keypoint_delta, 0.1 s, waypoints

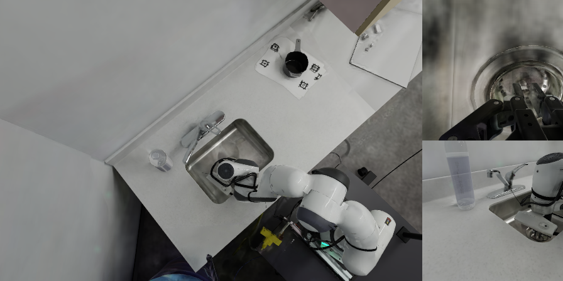R 100 1588 189, 13 98 15, -77 0 64, 17. Camera 1437, 0 98 21, 100 0 0

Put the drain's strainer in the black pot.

R500474501487501509513501488
